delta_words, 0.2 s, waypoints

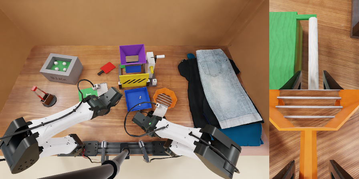R 141 765 231, 34 71 61, 88 -2 -47, 39. L -165 697 306, -17 78 61, 97 1 25, 26. Camera 805, 0 89 46, 100 0 0

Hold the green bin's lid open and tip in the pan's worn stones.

R left 20 up 31 near 19 tipaway 0 open 1 L left 1 down 1 near 1 tipaway 0 open 1
